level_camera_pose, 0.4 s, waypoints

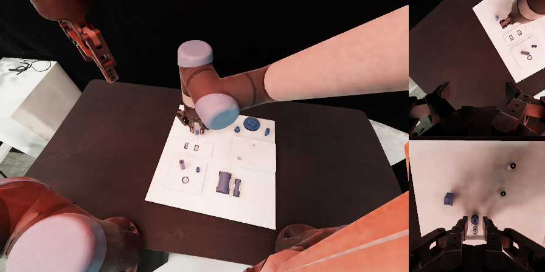R -15 511 339, 0 100 -1, 98 0 -20, 24. L -214 239 314, -1 100 2, 71 2 -70, 85. Camera 548, 2 85 52, 100 -2 0
R496628335500600499598500480024 L446560328499600502571502430085

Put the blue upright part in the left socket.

R493618339500600500598500480024
